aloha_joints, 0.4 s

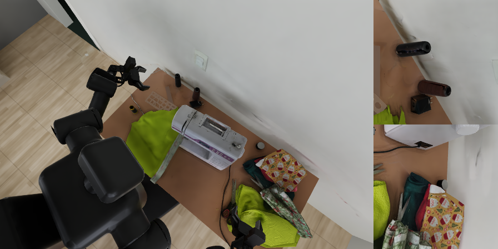R joints 22 -21 -41 -133 -5 55 60, 359 -421 205, 75 33 -58, 40 -92 -2, 107. L joints 18 17 42 -133 -7 55 -67, 352 431 196, 75 -30 -59, -35 -93 2, 107. Camera 216 -133 1080, 17 23 -96, 82 -57 0
[0.309, 0.301, 0.728, -2.322, -0.127, 0.952, -1.177, 1.00, 0.377, -0.374, -0.721, -2.316, -0.084, 0.951, 1.040, 1.00]

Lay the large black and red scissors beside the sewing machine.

[0.309, 0.301, 0.728, -2.322, -0.127, 0.952, -1.177, 1.00, 0.461, -0.369, -0.696, -2.376, -0.029, 1.025, 1.004, 0.85]
